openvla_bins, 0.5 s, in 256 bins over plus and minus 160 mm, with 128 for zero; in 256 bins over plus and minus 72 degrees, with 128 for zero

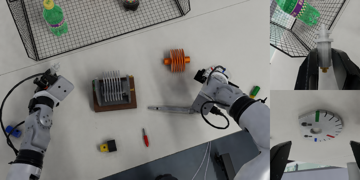R 238 -30 928, 27 -14 95, -86 -49 17, 81. L -239 -46 910, 0 -75 67, 60 53 59, 18. Camera 917, 0 -31 -95

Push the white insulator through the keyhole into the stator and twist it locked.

128 128 128 128 128 128 255 175 169 125 143 107 182 0
